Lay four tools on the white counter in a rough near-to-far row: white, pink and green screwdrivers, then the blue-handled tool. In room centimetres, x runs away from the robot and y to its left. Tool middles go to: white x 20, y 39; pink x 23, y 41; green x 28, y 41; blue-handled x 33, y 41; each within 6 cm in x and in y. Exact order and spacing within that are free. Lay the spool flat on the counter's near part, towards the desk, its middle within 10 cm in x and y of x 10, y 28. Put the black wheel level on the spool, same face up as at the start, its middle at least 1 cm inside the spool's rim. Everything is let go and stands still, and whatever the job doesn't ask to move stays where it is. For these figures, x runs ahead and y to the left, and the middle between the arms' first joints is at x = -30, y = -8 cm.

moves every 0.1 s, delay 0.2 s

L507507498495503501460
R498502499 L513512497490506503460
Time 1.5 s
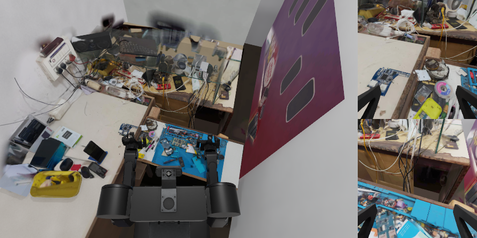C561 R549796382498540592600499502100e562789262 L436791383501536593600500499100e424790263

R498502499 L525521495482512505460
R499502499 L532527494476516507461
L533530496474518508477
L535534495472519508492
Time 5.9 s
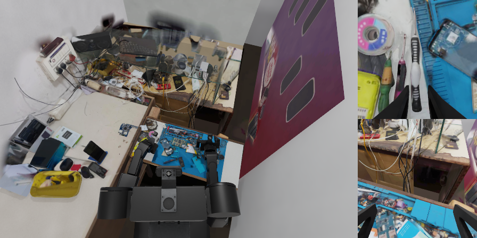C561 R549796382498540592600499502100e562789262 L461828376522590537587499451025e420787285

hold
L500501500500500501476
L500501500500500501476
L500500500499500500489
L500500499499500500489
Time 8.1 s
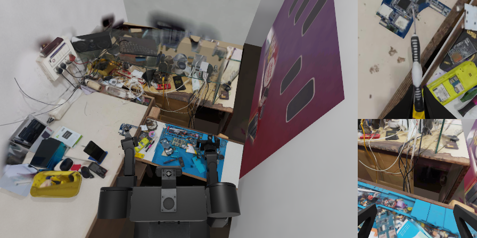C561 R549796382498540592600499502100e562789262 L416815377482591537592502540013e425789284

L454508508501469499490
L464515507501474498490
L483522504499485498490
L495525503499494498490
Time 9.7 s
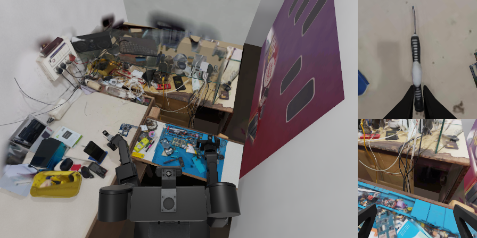C561 R549796382498540592600499502100e562789262 L392827379466591524559501581013e429787295

L501499501
L501498501
hold
hold
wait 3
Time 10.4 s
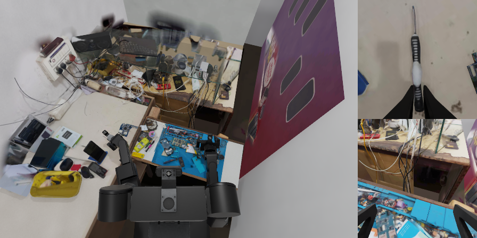C561 R549796382498540592600499502100e562789262 L392826380466591524559500581013e429787295

L500500500500500500514
L500500500500500500512
L500500500500500500510
hold
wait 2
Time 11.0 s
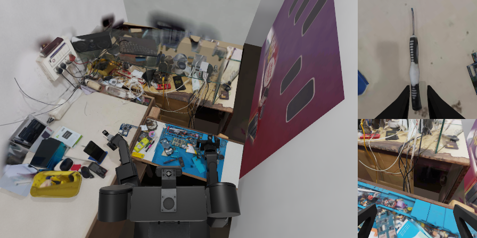C561 R549796382498540592600499502100e562789262 L392826380466591525559500581023e429787295

hold
L500492500
L500484500
L510474499501508502500
L520469498501515502500
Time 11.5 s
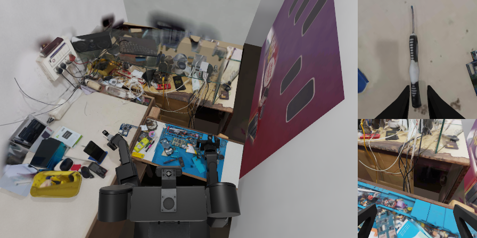C561 R549796382498540592600499502100e562789262 L393824379468592524559499581023e429787294

L532476492501527503500
L537490485500534504500
L539497482499536503500
L535496484500536503500
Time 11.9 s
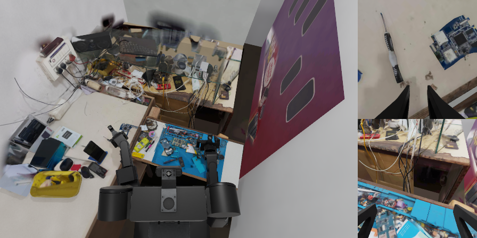C561 R549796382498540592600499502100e562789262 L408815380480591536584497555023e427788289

L535496487501536504500
L537501485500536504500
L540505484499537503500
L539507484499537503500
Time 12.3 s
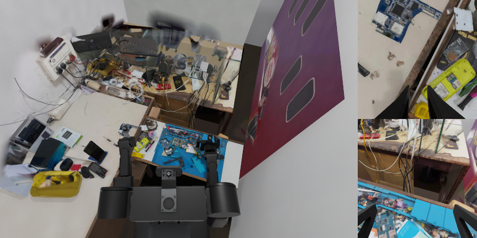C561 R549796382498540592600499502100e562789262 L427813377501590543600497504023e419788280

L536510485499536504500
L535514485498535504500
L526520488498523503500e478490510
L516525493498512503500e487493508
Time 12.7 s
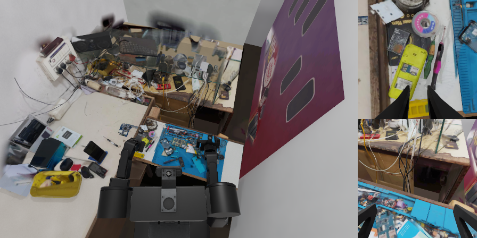C561 R549796382498540592600499502100e562789262 L447814371523590538587499451023e411785280

L503525494497506503500
L495524496497501503500
L491516497498499503500
L493511496498500503500
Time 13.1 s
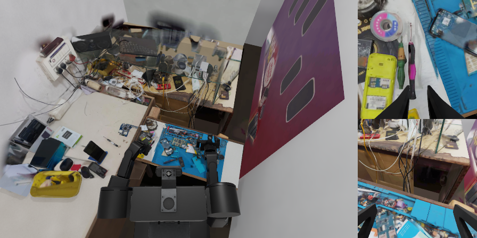C561 R549796382498540592600499502100e562789262 L453820371527589536582498442023e408784282

L494508496
L494507496
L494508496
L494507497
L493507497
L494504498
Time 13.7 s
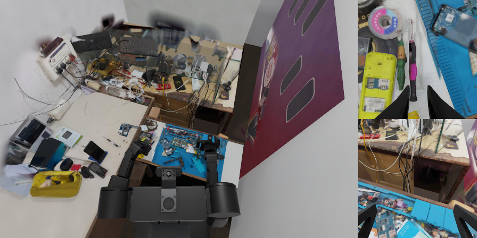C561 R549796382498540592600499502100e562789262 L453822370526590535582499442023e408784282

L496503498
L499502499
hold
hold
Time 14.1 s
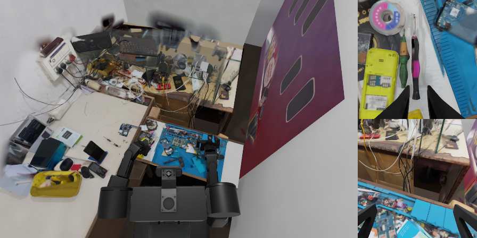C561 R549796382498540592600499502100e562789262 L451823370525591534582499442023e407783282

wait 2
L500506500500499500500
L500511500500498500500
L500514498
L503514497
L504512496
L504510496
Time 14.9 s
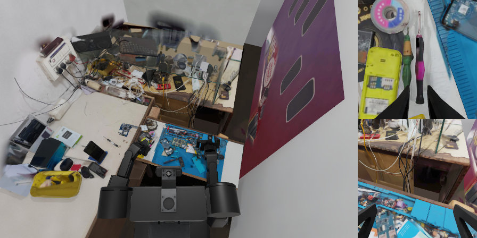C561 R549796382498540592600499502100e562789262 L450826371523590536583501444023e407783282

L505506496
L505504496
L505503496
L505503496
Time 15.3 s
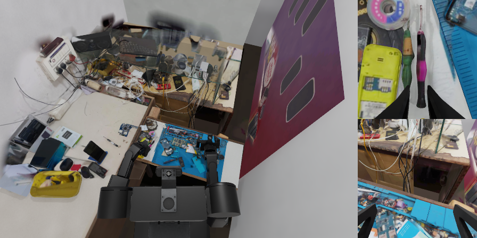C561 R549796382498540592600499502100e562789262 L450828371523591536583501444023e407783282

L505503496
L505503496
L505502497
L504501498
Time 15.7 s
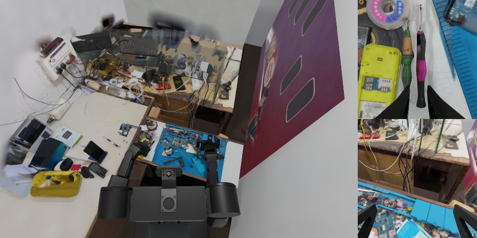C561 R549796382498540592600499502100e562789262 L450828371523591535583501444023e407783282

L504500499
L503500500
L502500500
hold
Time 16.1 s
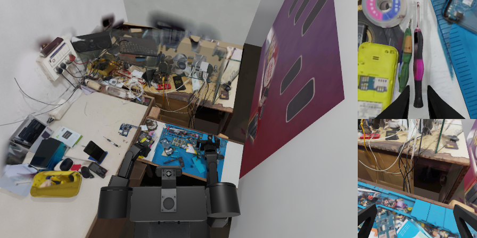C561 R549796382498540592600499502100e562789262 L451829370524591535583500444023e408784281

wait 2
L501502500
L500504500
L500503500
hold
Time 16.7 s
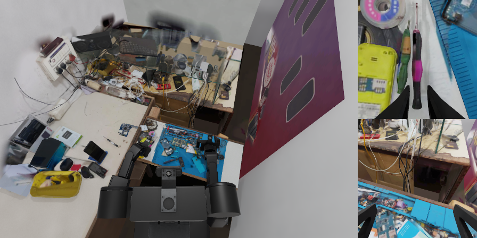C561 R549796382498540592600499502100e562789262 L451829370524590535583500444023e408784281

hold
hold
L500500500500500500478
L500500500500500500478
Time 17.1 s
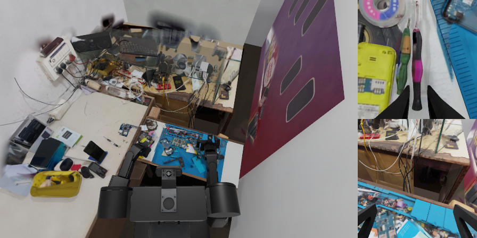C561 R549796382498540592600499502100e562789262 L451830370524591535583500444023e408784281

L500500500500500500490
L500500500500500500490
L500500500500500500490
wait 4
L500492500
L500483500
L489470505501492499490
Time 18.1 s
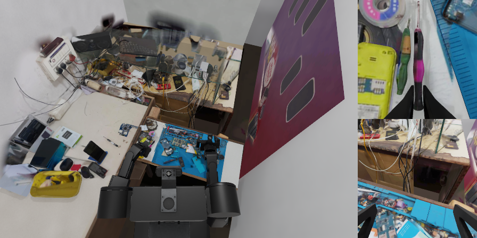C561 R549796382498540592600499502100e562789262 L451830370524591535583500444012e408784281

L479458512503484498490
L462463519504472499490
L453473523504464498490
L448485522503462499490
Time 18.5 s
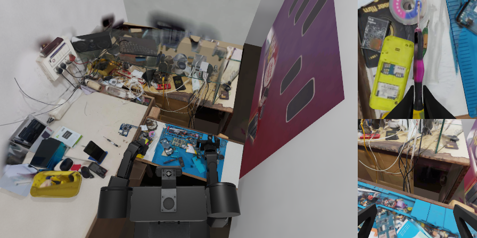C561 R549796382498540592600499502100e562789262 L442820373514592538593500464012e410785280

L445489523503461499490
L444492524502461499490
L444493527502461499490e514498532
L445497526501461498490e512495538
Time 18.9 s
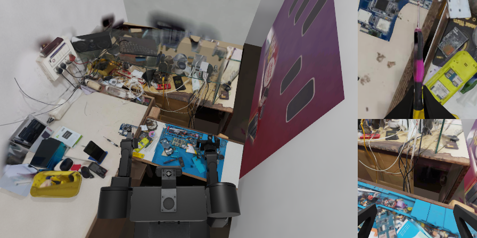C561 R549796382498540592600499502100e562789262 L419817379490591540598501521012e417786283

L443501524500461499490
L451508522501465499490
L459514519500470498490
L474521511499482498490
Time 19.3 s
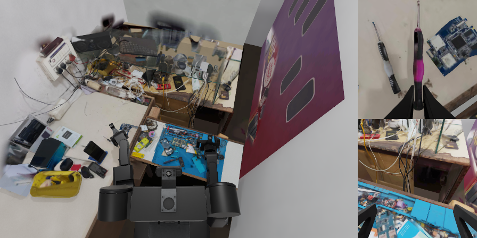C561 R549796382498540592600499502100e562789262 L397817388469590531572500569012e422785296

L485524507499492498490
L496519502499496498490
L500513501499498497490
L501502506
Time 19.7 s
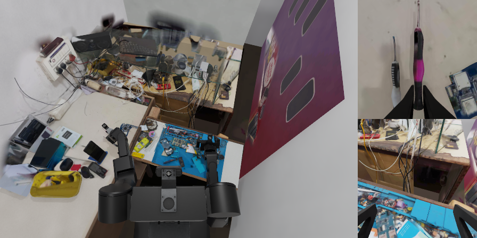C561 R549796382498540592600499502100e562789262 L389827389465591524560502580012e423782305

L499499507503498498490
L499497506502498499490
L501497505
L501497505
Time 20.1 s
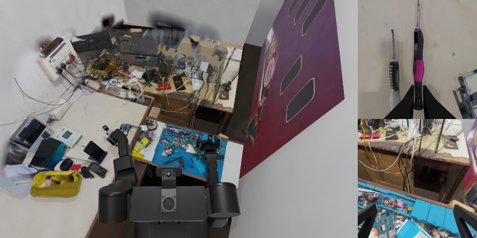C561 R549796382498540592600499502100e562789262 L389829390465590524559502580012e424782305

L501497505
L501497505
L501497505
L500497503
L499497502
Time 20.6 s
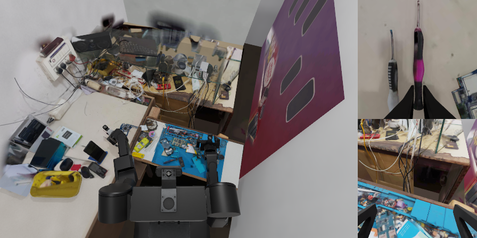C561 R549796382498540592600499502100e562789262 L389829390465591524559502581012e424782306

L499497502
L499497502
L499498501
hold
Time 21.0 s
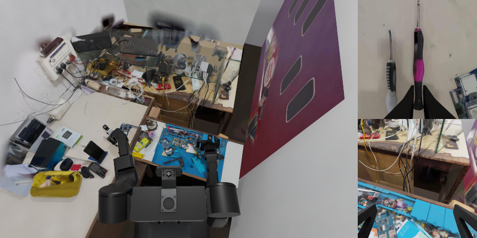C561 R549796382498540592600499502100e562789262 L389828391465591524559501581012e424782306

hold
L499499500501500500514
L499499500501500500513
L499498500500500500511
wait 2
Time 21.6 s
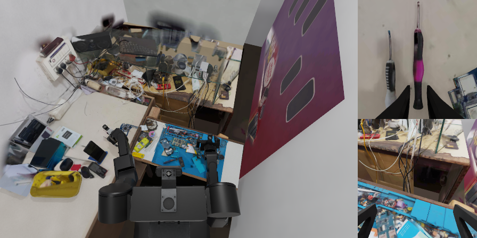C561 R549796382498540592600499502100e562789262 L389828391466591524559500581023e424782306

hold
hold
L499491500
L499484500
L510474500501508502500
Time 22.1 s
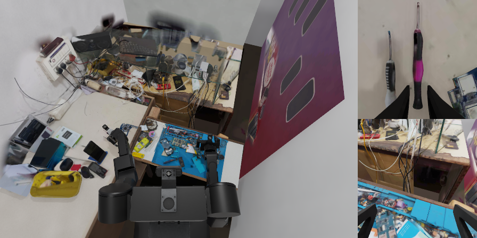C561 R549796382498540592600499502100e562789262 L390828391468592524559500581023e424782306

L524470499501515502500
L537477495502526503500
L546489492501535502500
L550497489500537501500
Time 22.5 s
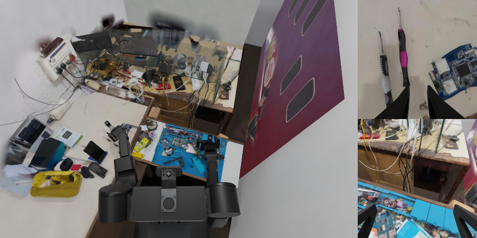C561 R549796382498540592600499502100e562789262 L400816393473591532575499566023e423783302

L545496491501536503500
L546497492502536503500
L548500492501537502500
L549504490500537502500
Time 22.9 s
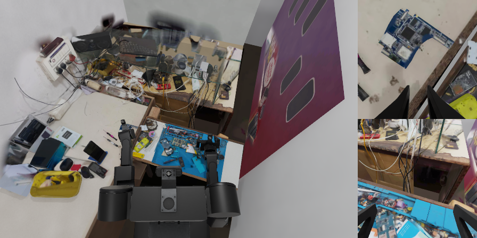C561 R549796382498540592600499502100e562789262 L423815391495590543599498517023e419785293

L547505491500537502500
L546509491499535502500
L543512493499533503500
L532517497499522502500
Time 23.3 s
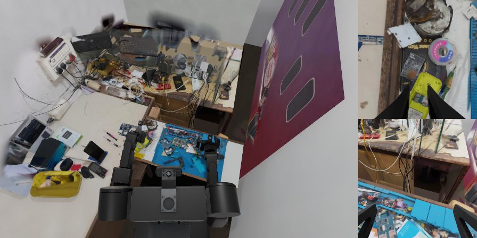C561 R549796382498540592600499502100e562789262 L446816387518589541593499463023e414783293

L520520499499511502500
L507524497497504502500
L501524497497501502500
L498514499
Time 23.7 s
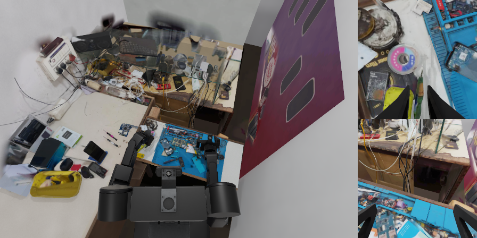C561 R549796382498540592600499502100e562789262 L457821386526589537582499443023e412782297

L500508499
L500504499
L500504500
L500504500
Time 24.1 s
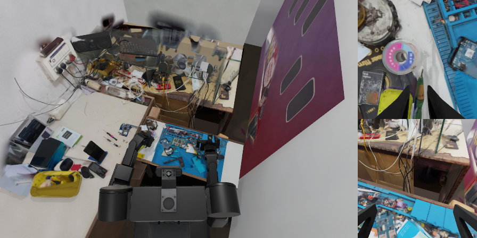C561 R549796382498540592600499502100e562789262 L456823386526589536582499443023e412782297

L500504499
L500503500
hold
hold
hold
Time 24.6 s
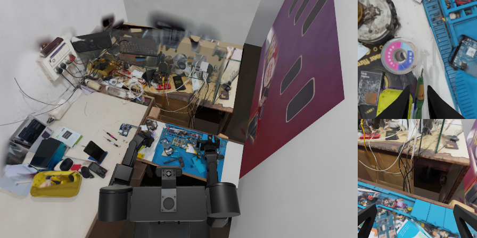C561 R549796382498540592600499502100e562789262 L456825386525590535582499443023e412782297

hold
L504504499500506500500
L507508497500512500500
L501511498499507500500
L492513499
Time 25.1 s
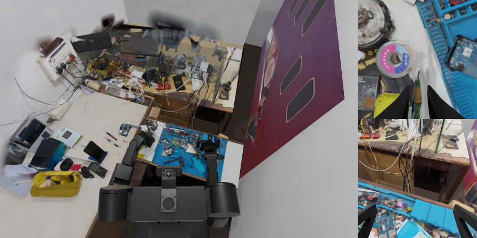C561 R549796382498540592600499502100e562789262 L460825386529589534576500435023e412781298

L489511499
L489510498
L490508498
L489507496
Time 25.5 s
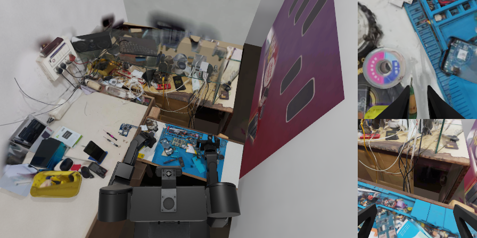C561 R549796382498540592600499502100e562789262 L461828387531589534576498435023e413781300

L490505497
L490503498
L490503498
L490503498
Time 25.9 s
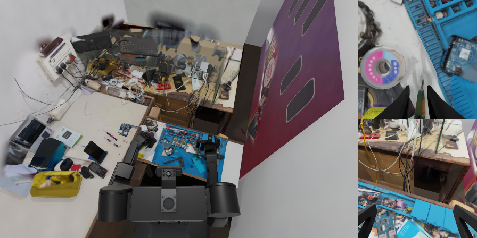C561 R549796382498540592600499502100e562789262 L461829386531589533576498435023e412781300

L492503498
L496503498
L498501498
L499501499
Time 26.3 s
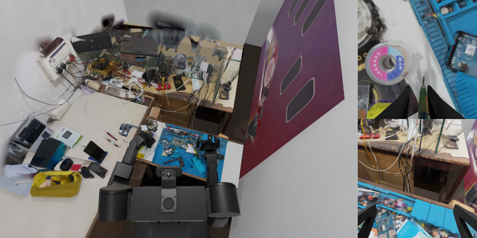C561 R549796382498540592600499502100e562789262 L458829386530589533576499435023e411780300

hold
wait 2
L500500498500500500477
L500500496500500500477
L500501496500500500491
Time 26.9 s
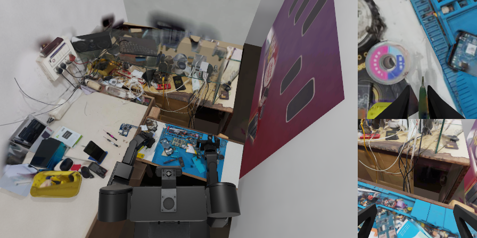C561 R549796382498540592600499502100e562789262 L458829386530589533576499435011e411780300

L500502496500500500493
L500502496500500500493
L500502496500500500493
L500502496
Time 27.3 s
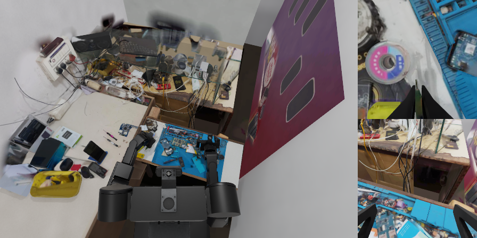C561 R549796382498540592600499502100e562789262 L458829386530589533576499435008e411780299

L500502497
L500502497
L500502498
L500501499
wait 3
L500492500
L500483500
L489469505501495500493
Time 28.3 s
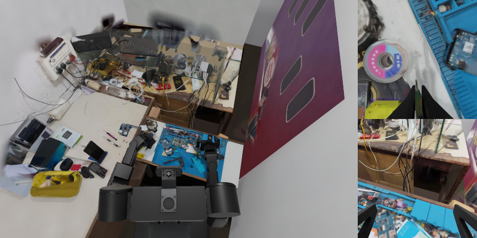C561 R549796382498540592600499502100e562789262 L458829385529590533576500435008e411781298

L479457513502489498493
L458461523504478498493
L444472527504470499493
L437485524502468499493
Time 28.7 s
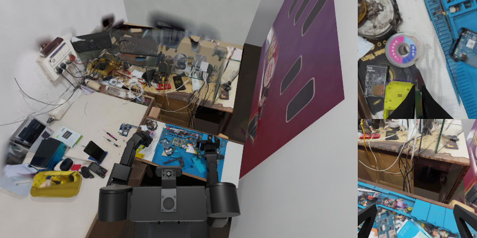C561 R549796382498540592600499502100e562789262 L448819388522591536586499449008e410781297

L437491524502467499493
L436495525501467500493
L439496527501467498493
L441491531502467498493
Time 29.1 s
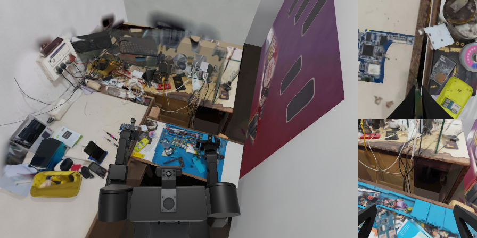C561 R549796382498540592600499502100e562789262 L420818394501591542600501495008e409780297

L443493530502467498493
L448499529502468497493
L451505527500469496493
L460512524499474496493
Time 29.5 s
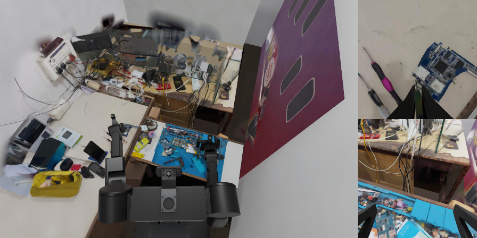C561 R549796382498540592600499502100e562789262 L391815403478589540590502544008e409776307

L467516522499479496493
L482524513498487496493
L494528507498494496493
L501522503499498497493
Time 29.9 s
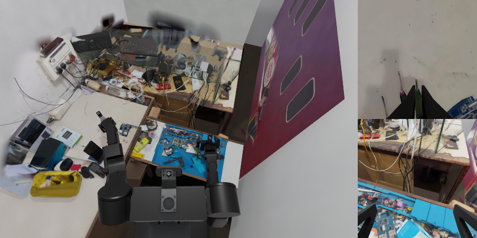C561 R549796382498540592600499502100e562789262 L374820411467589533572501569008e409768320

L504514502499499496493
L503503507501499497493
L503498509
L504498506
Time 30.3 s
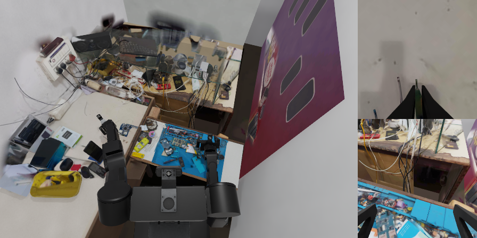C561 R549796382498540592600499502100e562789262 L373828410467590530571502570008e409765324

L504498505
L504498505
L504498505
L504498505
L504498505
L504498504
